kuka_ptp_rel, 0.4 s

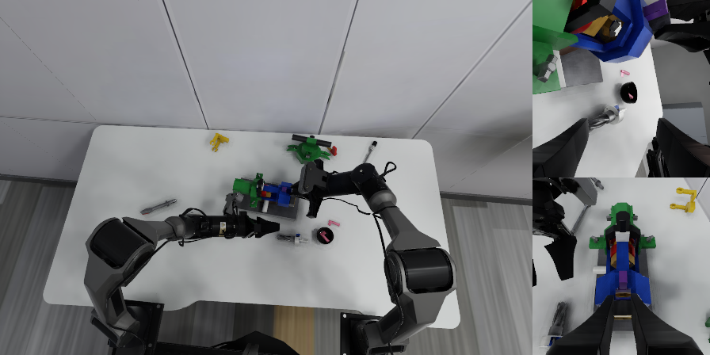R joints 8 107 -67 55 54 -109, 360 -106 133, 10 70 -70, 99 -13 0, 16. L joints -31 117 -43 60 -55 -91, 266 -38 86, 14 -91 -40, -24 -42 87, 70. Camera 58 -45 958, 38 3 -92, 5 -100 -1

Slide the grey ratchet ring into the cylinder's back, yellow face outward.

R: PTP_REL {A1 2.35, A2 0.15, A3 -1.56, A4 -2.61, A5 -1.42, A6 3.95}
R: GRIP(0.0)
L: GRIP(70.5)
